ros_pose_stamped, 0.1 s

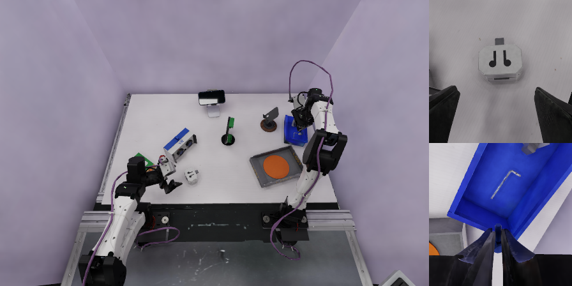R 423 -430 115, 34 -2 -94, 31 -94 14, 6. L 173 171 112, 41 -82 -39, -91 -41 -9, 79. Camera -173 11 951, 52 -1 -85, -1 -100 0
right_pose: {position: {x: 0.4233, y: -0.4298, z: 0.1151}, orientation: {x: 0.971, y: 0.169, z: 0.167, w: 0.041}}
right_gripper: {position: 0.0060}
left_pose: {position: {x: 0.1728, y: 0.1712, z: 0.1117}, orientation: {x: 0.686, y: -0.472, z: 0.485, w: 0.267}}
left_gripper: {position: 0.0794}

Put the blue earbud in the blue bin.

right_pose: {position: {x: 0.4340, y: -0.4292, z: 0.1181}, orientation: {x: 0.972, y: 0.145, z: 0.186, w: -0.004}}
right_gripper: {position: 0.0000}
left_pose: {position: {x: 0.1728, y: 0.1712, z: 0.1117}, orientation: {x: 0.686, y: -0.472, z: 0.485, w: 0.268}}
left_gripper: {position: 0.0801}
